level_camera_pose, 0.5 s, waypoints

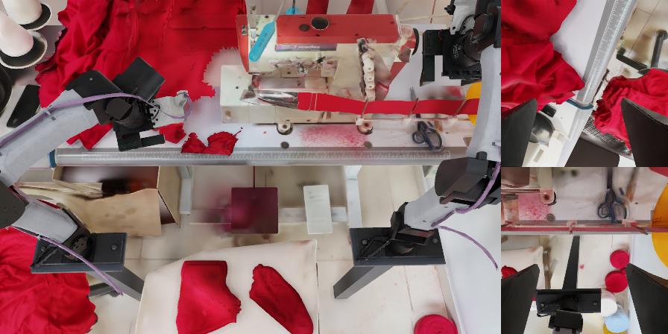R 413 719 554, 1 88 47, 100 -2 1, 87. L -291 829 508, 0 92 39, 20 38 -90, 86. Camera 1018, -1 90 43, 100 1 0
R603680388501588547600498501087 L427707377500592539520538410086

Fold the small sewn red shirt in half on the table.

L426707375501592539521538410087
